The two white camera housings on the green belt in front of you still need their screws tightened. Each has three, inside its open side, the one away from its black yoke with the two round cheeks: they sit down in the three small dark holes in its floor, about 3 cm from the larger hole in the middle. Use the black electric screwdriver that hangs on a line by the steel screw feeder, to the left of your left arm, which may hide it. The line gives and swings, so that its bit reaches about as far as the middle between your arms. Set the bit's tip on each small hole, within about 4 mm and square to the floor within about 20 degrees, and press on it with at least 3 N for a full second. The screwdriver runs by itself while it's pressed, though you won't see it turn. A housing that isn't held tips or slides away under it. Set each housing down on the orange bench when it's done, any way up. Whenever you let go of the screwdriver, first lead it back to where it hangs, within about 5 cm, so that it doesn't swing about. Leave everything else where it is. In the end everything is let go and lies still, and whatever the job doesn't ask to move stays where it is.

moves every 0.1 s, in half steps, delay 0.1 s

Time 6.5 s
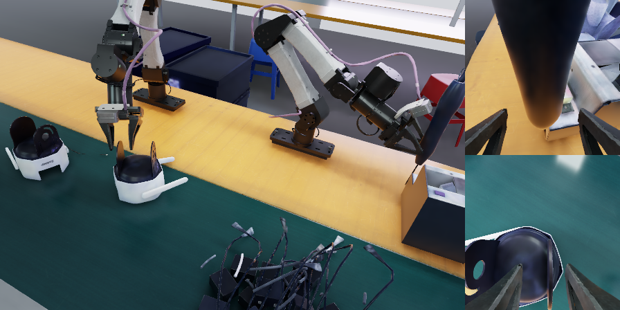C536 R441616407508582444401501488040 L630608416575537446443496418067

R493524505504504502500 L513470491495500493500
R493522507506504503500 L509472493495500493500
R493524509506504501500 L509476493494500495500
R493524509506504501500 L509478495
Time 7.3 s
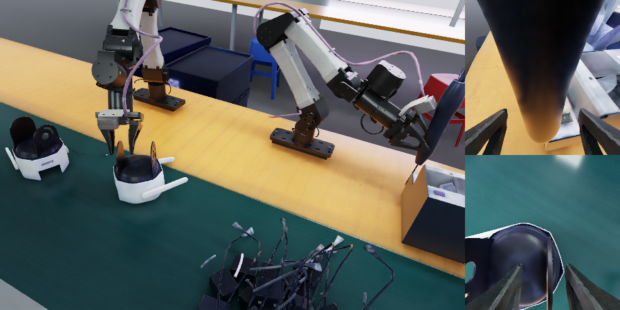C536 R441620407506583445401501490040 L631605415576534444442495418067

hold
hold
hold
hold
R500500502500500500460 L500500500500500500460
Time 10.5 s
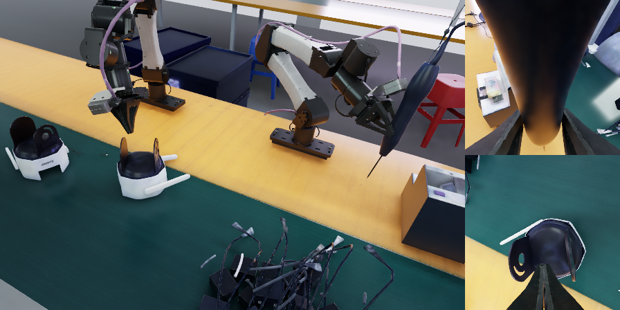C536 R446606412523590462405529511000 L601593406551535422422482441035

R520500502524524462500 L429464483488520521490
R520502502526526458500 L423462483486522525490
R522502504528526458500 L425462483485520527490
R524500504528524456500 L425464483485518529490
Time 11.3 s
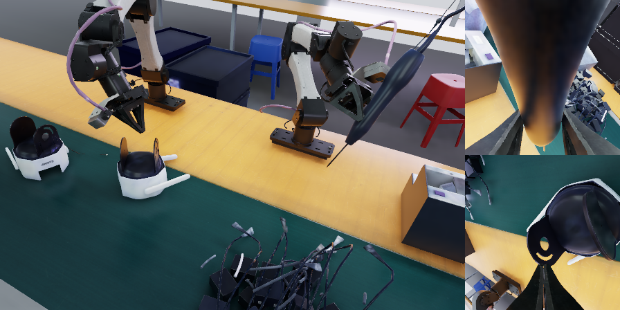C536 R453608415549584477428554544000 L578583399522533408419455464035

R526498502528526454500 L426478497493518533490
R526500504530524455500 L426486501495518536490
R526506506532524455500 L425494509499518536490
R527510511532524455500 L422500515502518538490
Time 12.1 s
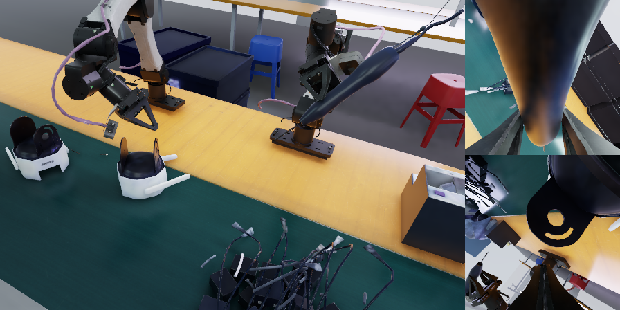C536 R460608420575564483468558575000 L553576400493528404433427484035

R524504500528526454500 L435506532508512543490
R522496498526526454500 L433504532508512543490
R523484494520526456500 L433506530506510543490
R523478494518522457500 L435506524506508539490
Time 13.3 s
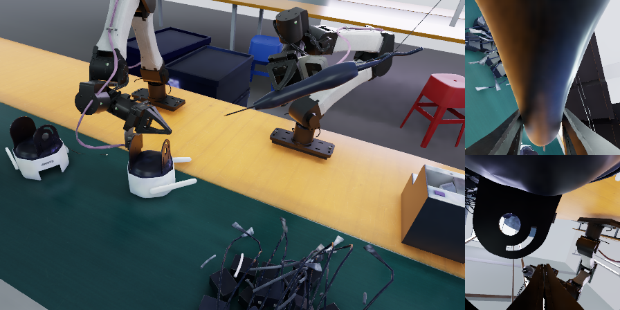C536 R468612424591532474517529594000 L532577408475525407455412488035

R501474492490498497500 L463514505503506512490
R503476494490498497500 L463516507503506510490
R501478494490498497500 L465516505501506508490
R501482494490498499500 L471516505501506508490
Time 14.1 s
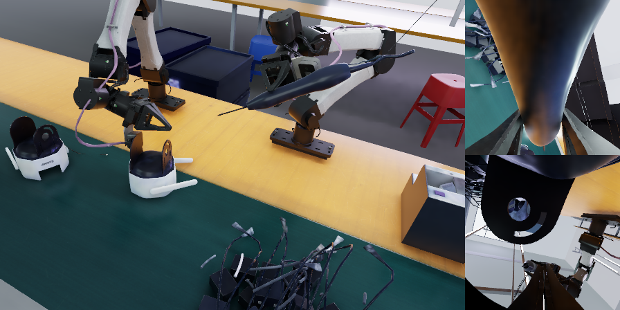C536 R468609422592529473517532593000 L528578408475524406456411488035

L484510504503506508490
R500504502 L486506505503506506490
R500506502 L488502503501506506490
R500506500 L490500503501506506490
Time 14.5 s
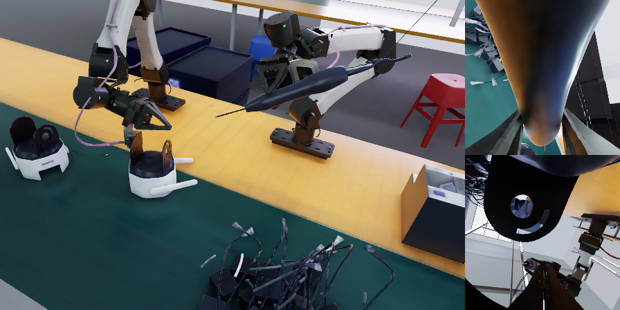C536 R468608422592528473517534593000 L527579408475525406457410488035

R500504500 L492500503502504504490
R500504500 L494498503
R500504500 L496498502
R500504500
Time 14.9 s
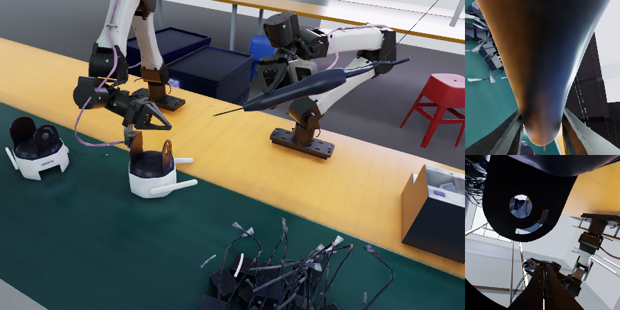C536 R468608422592528473517533593000 L526579408473524407459410488035

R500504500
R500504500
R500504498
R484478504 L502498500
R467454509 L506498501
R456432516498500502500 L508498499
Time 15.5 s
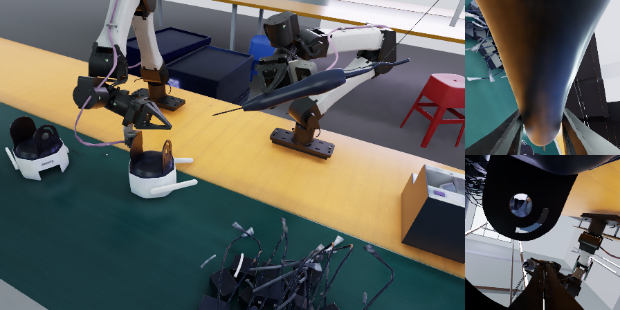C536 R467607422592529473516533593000 L526579408472525407459409488035

R464446519 L508498499
R475462526495492514540 L512498499
R485474529490484523540 L516500500
R486484525485480535526 L518500500
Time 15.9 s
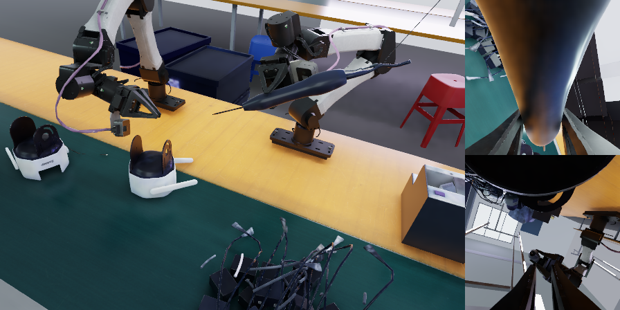C536 R461600422591530471517536592014 L526579408472525407460409488035

R488506525484480543500 L522502498
R489528527488480547500 L524506498499498494490
R488534523489480549500 L528508497499498492490
R486528519485478551500 L528510497499496490490
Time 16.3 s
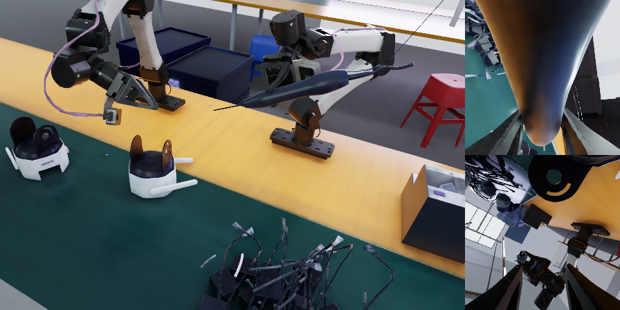C536 R459595423586544475500550587040 L527578409468524408463408489035

R488524517483478551500 L531512495499494490490
R488524517483478551500 L530512497499494490490
R486522517481478550500 L530512497499494490490
R485512515479478552500 L533512495499494488490
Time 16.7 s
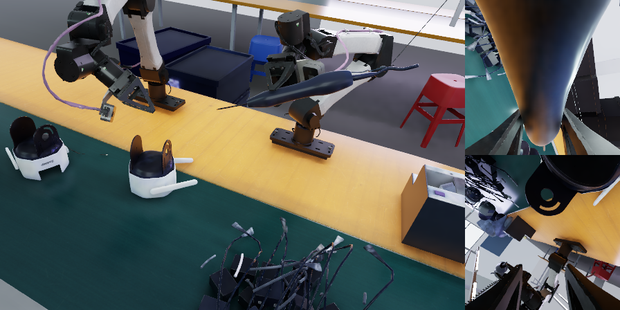C536 R458598424577560479480555581040 L529578408467524409463408489035

R483504512475478552500 L533514495499492490490
R483500512473478552500 L533514495499492490490
R481500510473478554500 L530514497499494490490
R479504508473478554500 L530512497499494490490
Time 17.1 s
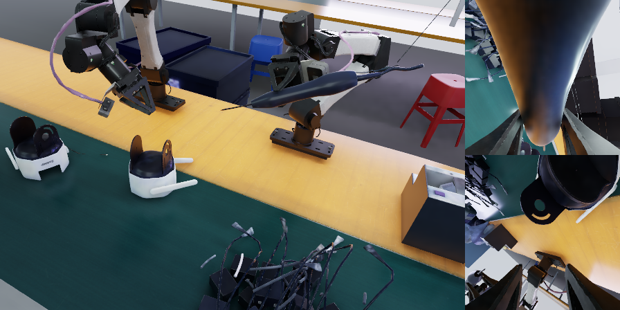C536 R456599426565573479460557572040 L531578408467523409463408490035

R479508506475478554500 L532512497499492490490
R478510504475478554500 L532512497499492490490
R476512504475480554500 L533514495501492490490
R476514504475480554500 L533514495501492490490
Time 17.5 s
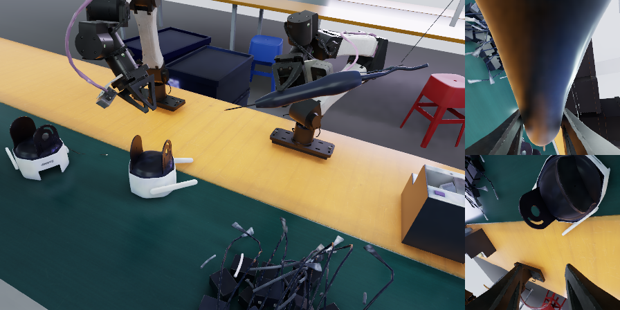C536 R455599427550583476440553560040 L533578408467523409463408490035

R474516504475480554500 L533514495501492490490
R474514500473480554500 L530512497501494492490
R474512498473480554500 L530512497499494492490
R472510495471480554500 L530512499499494492490
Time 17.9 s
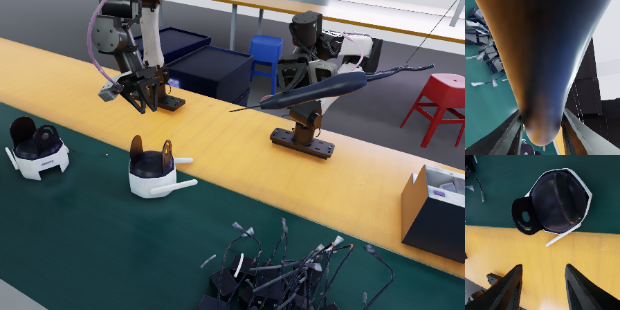C536 R454601428534590472423544547040 L536578407468524408462408489035

R473508491471482554500 L528514499501494492490
R471506491471482554500 L528514499501494492490
R471504489469482553500 L530516497501494490490
R471502489469482553500 L530514499501494492490
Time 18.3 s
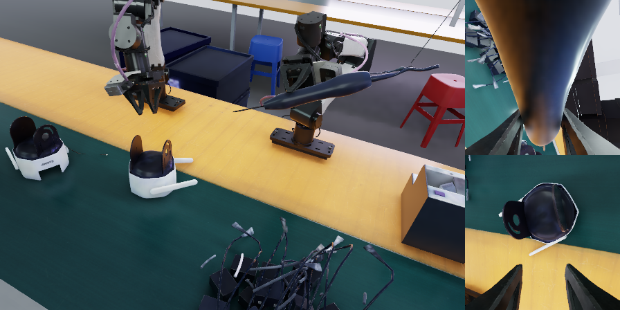C536 R453602429518592464410530533040 L538578407467523408463408490035

R471500487469482553500 L530516499501494492490
R471496485467482553500 L526516498503494492490
R471496483467482553500 L526518498503494492490
R475494484472490542500 L522518500503494492490
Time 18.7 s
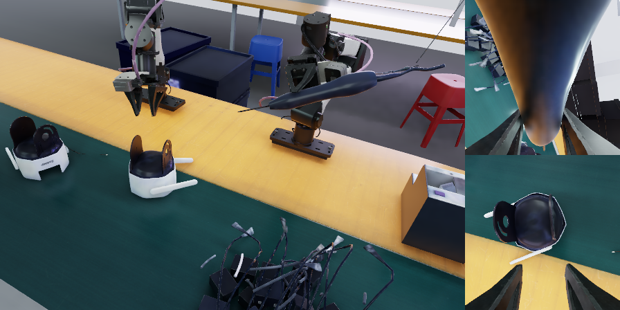C536 R451604430503589455403513519040 L541577407468523408463408490035

R480488482479496528500 L520516502503494492490
R482486482484500517500 L516518501503494492490
R485490489489502511500 L518518500503492492490
R487492493491504509500 L516518501503494492490
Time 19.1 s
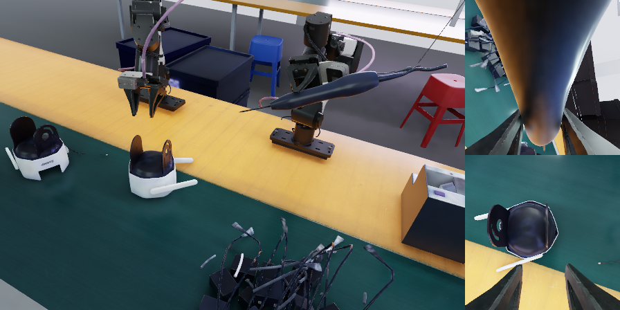C536 R450604428496586449401503513040 L541577407467522408463408491035

R486494495491504509500 L516518500503494492490
R490494497493504507500 L514518499503494492490
R494496497 L512514499503494492490
L508510499503494494490
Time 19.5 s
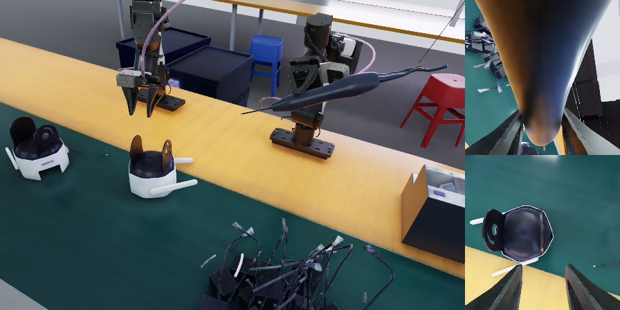C536 R448603428492584446401500515040 L542578407468523408462408490035

L510508497502494496490
L508504497500496496490
R504504502 L504500498
R502504502
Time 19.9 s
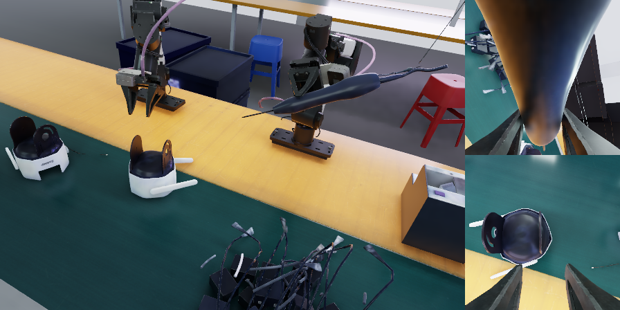C536 R448603427491583445401499515040 L543580407470525408460409488035

hold
L502496498
L500496498
L500496498
L500496498
L500496498
L500496498
hold
L498496500
L498496500
L498496500
L498496500
R500524482 L498496500
R499546466
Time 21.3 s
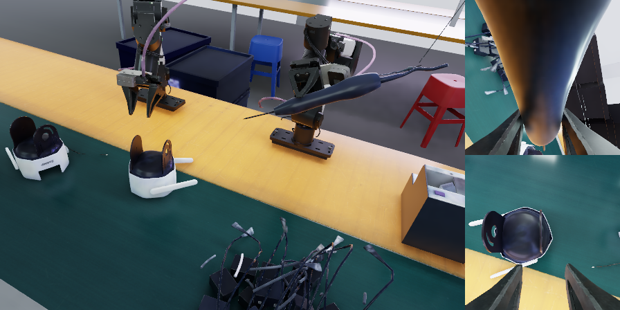C536 R448603427491583445401499515040 L544580407471525408459410488035

R500558456
R500566454
R498556458
R496544461
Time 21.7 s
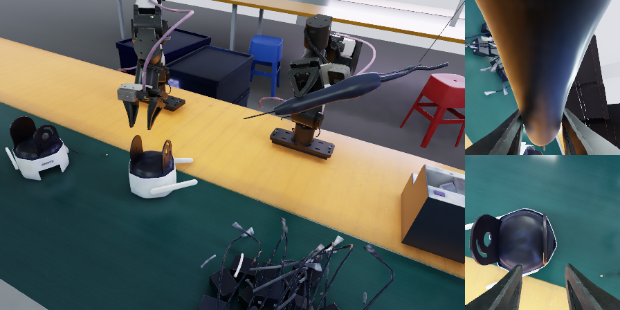C536 R449611423491584447401499515040 L544580407471525408459410488035

R497530470
R496528474
R496528478
R496532480
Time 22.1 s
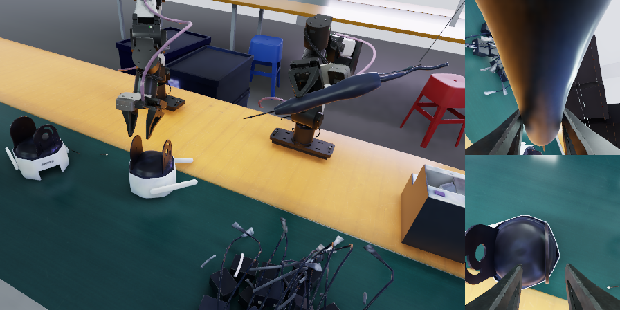C536 R449614419491583445401499515040 L544580407471525408459410488035

R496532484
R496532484
R495530486
R495532486
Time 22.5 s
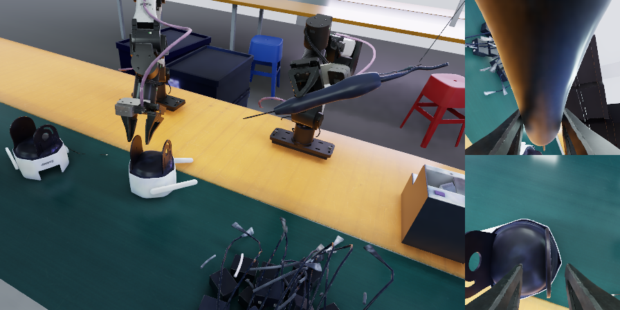C536 R449617417491583445401500515040 L544579407471525408459410488035

R495526487
R497522492
R497520494
R496518496
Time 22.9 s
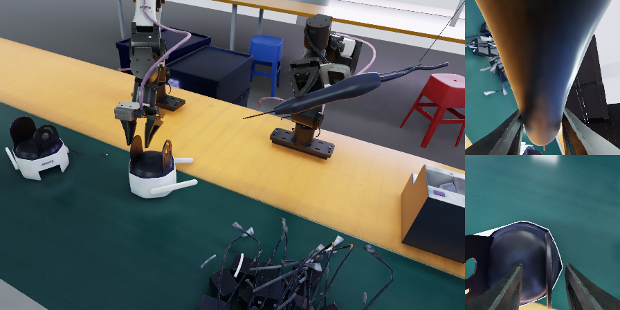C536 R448618416491583445401500515040 L544579407471525408459410489035

R496518496
R496518498
R496516498
R498508500
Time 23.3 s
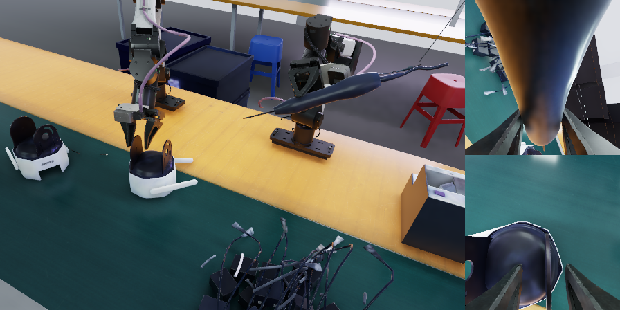C536 R448620415492583445401499515040 L544579407471525408459409489035

hold
hold
hold
R500500500500502500460
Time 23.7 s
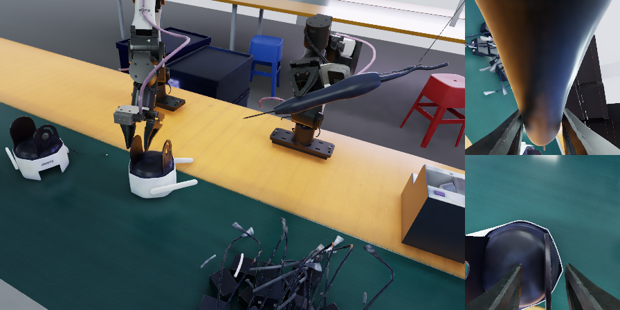C536 R448621415492584446401499514040 L544579407471525408459409489035

R500500500500502500460
R500500500500502500483
hold
hold
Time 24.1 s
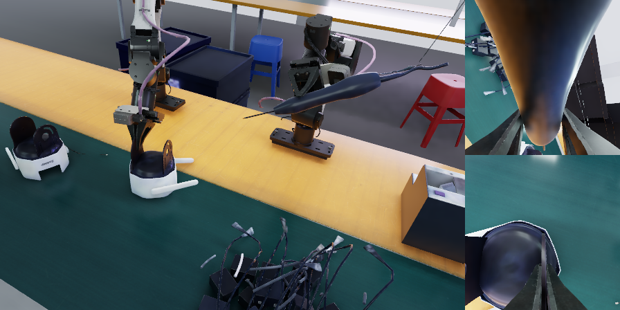C536 R448621415491584446401499514003 L544579407471525408459409489035

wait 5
R500492500
R500486500
R500478500
R500470500
R500472500
R500472496
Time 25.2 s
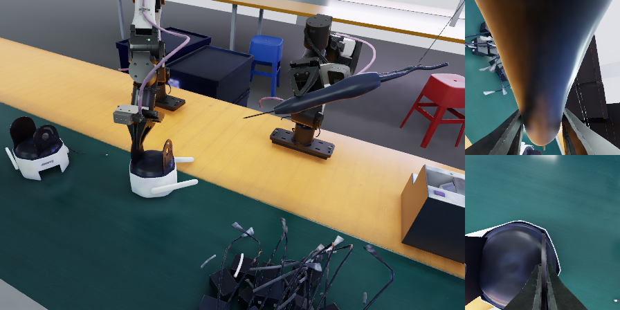C536 R448620416491584447401499515003 L544579407471525408459409489035

R501474494
R501474494
R501474492
R503474492
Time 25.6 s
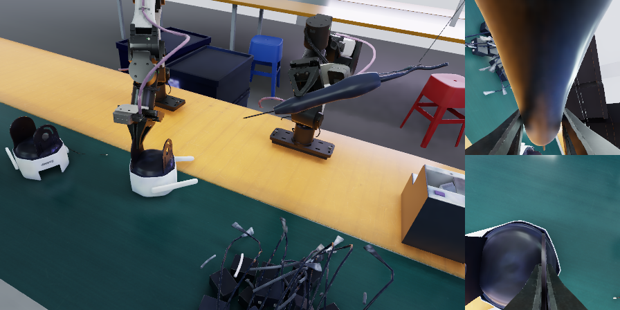C536 R448620416491585448401499515003 L544579407471525408459409489035

R503474492
R501476490494498499498
R501476488492498499498
R501478488492498499498
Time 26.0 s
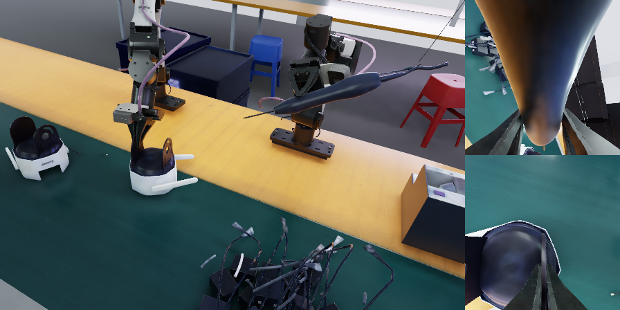C536 R448620417491586449401498515003 L544579407471525408459409489035

R503482490492498499498
R503484492492498499498
R503486492494498499498
R501488492494500499498
